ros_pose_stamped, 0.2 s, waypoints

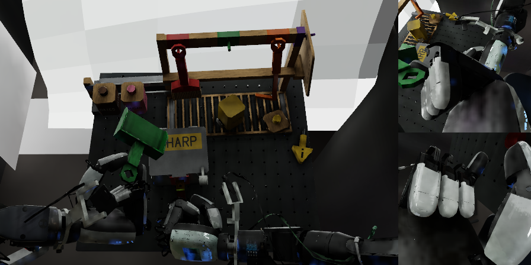R 361 28 53, 42 21 -88, 25 -96 -11, 25, tips 52 104 74, 54 55 78, 28 80 14, 41 79 -2, 54 79 -14. L 390 111 217, 90 -15 -42, -37 -76 -53, 18, tips 39 -95 72, 39 -51 74, 23 -73 15, 37 -72 0, 53 -72 -12. Camera 147 -12 851, 43 0 -90, -4 -100 -2
right_pose: {position: {x: 0.3605, y: 0.0279, z: 0.0528}, orientation: {x: -0.964, y: -0.111, z: -0.228, w: 0.083}}
right_gripper: {position: 0.0247}
right_thumb: {thumb_x: 0.0516, thumb_y: 0.1044, thumb_z: 0.0737}
right_index: {index_x: 0.0535, index_y: 0.0546, index_z: 0.0778}
right_middle: {middle_x: 0.0275, middle_y: 0.0799, middle_z: 0.0142}
right_ring: {ring_x: 0.0407, ring_y: 0.0789, ring_z: -0.0017}
right_little: {little_x: 0.0542, little_y: 0.0788, little_z: -0.0140}
left_pose: {position: {x: 0.3905, y: 0.1111, z: 0.2167}, orientation: {x: -0.777, y: 0.323, z: -0.526, w: 0.123}}
left_gripper: {position: 0.0178}
left_thumb: {thumb_x: 0.0394, thumb_y: -0.0950, thumb_z: 0.0724}
left_index: {index_x: 0.0386, index_y: -0.0508, index_z: 0.0744}
left_middle: {middle_x: 0.0233, middle_y: -0.0727, middle_z: 0.0150}
left_ring: {ring_x: 0.0375, ring_y: -0.0724, ring_z: 0.0004}
left_little: {little_x: 0.0525, little_y: -0.0722, little_z: -0.0121}

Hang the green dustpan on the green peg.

right_pose: {position: {x: 0.3519, y: -0.0043, z: 0.0696}, orientation: {x: -0.950, y: -0.158, z: -0.269, w: 0.029}}
right_gripper: {position: 0.0313}
right_thumb: {thumb_x: 0.0516, thumb_y: 0.1042, thumb_z: 0.0736}
right_index: {index_x: 0.0535, index_y: 0.0551, index_z: 0.0777}
right_middle: {middle_x: 0.0276, middle_y: 0.0799, middle_z: 0.0142}
left_pose: {position: {x: 0.3795, y: 0.0810, z: 0.2037}, orientation: {x: -0.735, y: 0.398, z: -0.537, w: 0.112}}
left_gripper: {position: 0.0000}
left_thumb: {thumb_x: 0.0395, thumb_y: -0.0953, thumb_z: 0.0724}
left_index: {index_x: 0.0387, index_y: -0.0505, index_z: 0.0745}
